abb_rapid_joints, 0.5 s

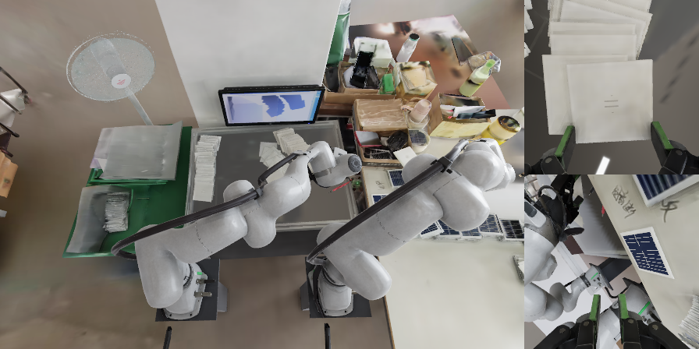R joints -52 31 -12 -101 28 72 -44, 289 -617 174, -1 88 -47, -45 -43 -79, 25. L joints -68 67 18 -58 12 122 -97, 492 -305 2, 39 23 -89, 51 -86 0, 89. Camera -166 -30 1246, 46 0 -89, -2 -100 -1
T_ROB_R: MoveAbsJ [-52.1,30.9,-12.2,-100.8,28.0,71.8,-44.4], vmax, fine, tool0;
T_ROB_R: g_MoveTo 24.8;
T_ROB_L: MoveAbsJ [-68.3,67.0,18.0,-58.0,12.0,122.3,-96.6], vmax, fine, tool0;
T_ROB_L: g_MoveTo 89.1;

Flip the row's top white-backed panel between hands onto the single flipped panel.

T_ROB_R: MoveAbsJ [-45.1,32.3,-20.2,-100.1,30.2,70.1,11.8], vmax, fine, tool0;
T_ROB_R: g_MoveTo 25.0;
T_ROB_L: MoveAbsJ [-70.6,53.2,17.8,-76.0,12.3,132.7,-92.8], vmax, fine, tool0;
T_ROB_L: g_MoveTo 79.3;
